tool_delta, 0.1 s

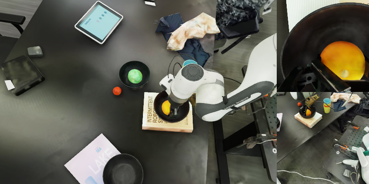R 154 906 358, -9 100 1, -2 1 -100, 69. Camera 976, 0 90 44, 100 0 0

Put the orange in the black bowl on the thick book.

R502499497499497501460
